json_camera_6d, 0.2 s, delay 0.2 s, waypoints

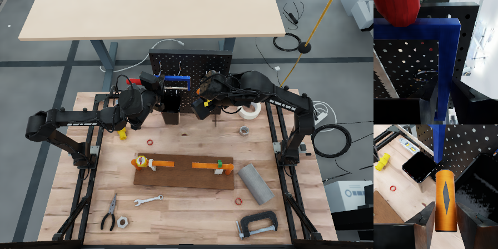R 73 -96 801, -38 -9 92, 77 -59 26, 22. L -87 -168 808, 44 -80 40, -2 -45 -89, 13. Camera 1029, -3 -45 -89
{"right": {"position": [0.073, -0.096, 0.801], "rotation": [-0.514, -0.805, -0.297, 0.767, -0.586, 0.261], "gripper": 0.022}, "left": {"position": [-0.087, -0.168, 0.808], "rotation": [-0.896, -0.387, 0.217, -0.021, -0.451, -0.893], "gripper": 0.013}}

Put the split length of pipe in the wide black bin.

{"right": {"position": [0.083, -0.118, 0.810], "rotation": [-0.487, -0.824, -0.288, 0.795, -0.555, 0.245], "gripper": 0.009}, "left": {"position": [-0.087, -0.167, 0.808], "rotation": [-0.898, -0.381, 0.221, -0.027, -0.453, -0.891], "gripper": 0.000}}
